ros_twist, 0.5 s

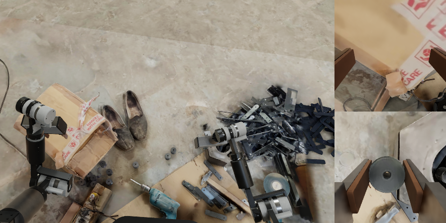R 576 -202 125, 22 6 -97, 20 -98 -1, 30. L 491 470 335, 2 -2 -100, 2 -100 2, 74. Camera 79 -25 1445, 45 2 -89, 7 -100 1

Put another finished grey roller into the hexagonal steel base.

right_twist: {linear: {x: 0.015, y: -0.170, z: -0.002}, angular: {x: -0.02, y: 0.05, z: -0.49}}
right_gripper: {position: 0.020}
left_twist: {linear: {x: 0.000, y: 0.000, z: 0.000}, angular: {x: 0.00, y: 0.00, z: 0.00}}
left_gripper: {position: 0.074}
